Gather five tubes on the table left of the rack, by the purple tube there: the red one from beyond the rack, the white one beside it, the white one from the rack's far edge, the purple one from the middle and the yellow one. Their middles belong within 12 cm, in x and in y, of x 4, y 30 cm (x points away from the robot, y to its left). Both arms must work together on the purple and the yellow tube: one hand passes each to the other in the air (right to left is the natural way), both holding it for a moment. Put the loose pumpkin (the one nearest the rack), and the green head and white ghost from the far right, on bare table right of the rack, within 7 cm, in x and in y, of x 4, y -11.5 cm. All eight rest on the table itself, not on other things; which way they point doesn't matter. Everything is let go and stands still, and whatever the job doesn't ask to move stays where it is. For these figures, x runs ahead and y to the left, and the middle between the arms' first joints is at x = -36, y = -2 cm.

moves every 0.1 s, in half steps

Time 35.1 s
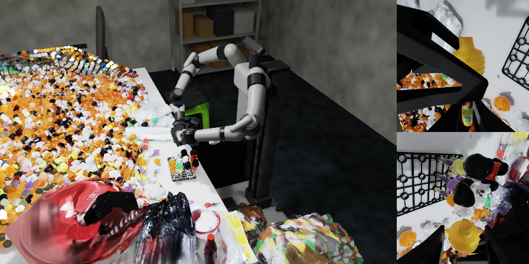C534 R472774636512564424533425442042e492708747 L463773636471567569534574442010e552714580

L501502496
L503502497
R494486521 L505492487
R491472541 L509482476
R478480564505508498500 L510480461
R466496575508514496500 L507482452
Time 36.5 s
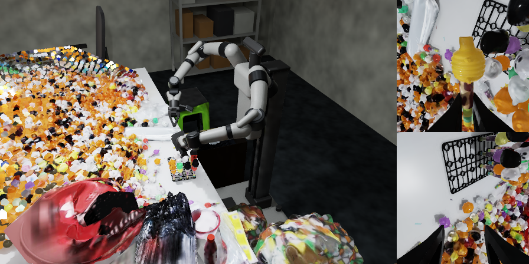C534 R459774666502575434504434425042e501696759 L467769610471575560547565441010e556706578

R465520570515524489500 L508506439489488489490
R467518566514522490500 L507506443489490489490
R469516565514520490500 L507506443489490489490
R470518568518522487500 L505510440490488488490
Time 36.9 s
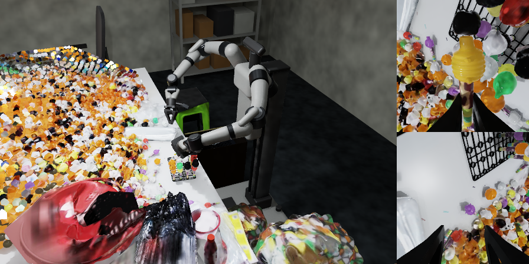C534 R453778677499580441488441420042e502694760 L468771598473582551557556440010e556703578

R471516566517520489500 L504510448491490490490
R470514568514522490500 L504512448491490490490
R470516570515524489500 L502516449491490490490
R469516565514522490500 L500514453493490491490
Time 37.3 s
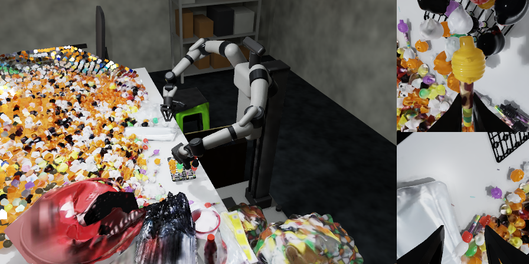C534 R448781689498586449471451418042e504693761 L470776587477587543567546441010e555703578

R469516565514520490500 L500516455492490493490
R468518569515522489500 L497520452490490492490
R468516563514522490500 L495518456490490492490
R471514560512522490500 L498528461491490490490
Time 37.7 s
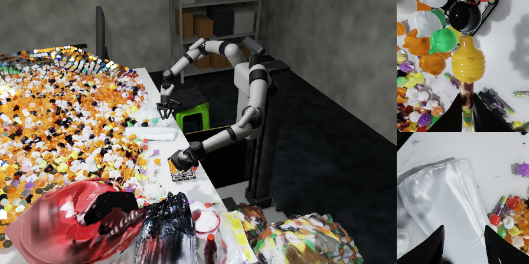C534 R443784701499591458457461419042e504693761 L471780577480592535574537444010e552704579

R469518565515524489500 L497538463491490490490
R468518563514522492500 L499538470493490491490
R471516555512520492500 L500546478491490490490
R469520559513522488500 L497552480489488489490
